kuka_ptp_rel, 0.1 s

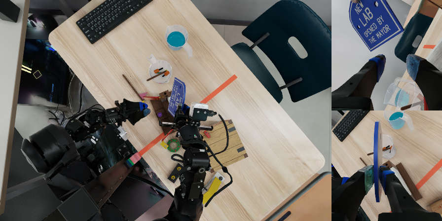R joints 38 18 -32 103 58 -7 -72, 329 42 304, 36 70 -62, 68 -65 -34, 5. L joints 29 -12 0 86 48 26 -46, 240 111 195, 88 -46 15, -8 -45 -89, 29. Camera 251 21 1074, 4 5 -100, 78 -62 0

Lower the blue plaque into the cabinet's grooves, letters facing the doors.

R: PTP_REL {A1 1.43, A2 -0.09, A3 -1.82, A4 -1.27, A5 -0.31, A6 2.24, A7 -1.16}
R: GRIP(0.0)
L: GRIP(29.5)
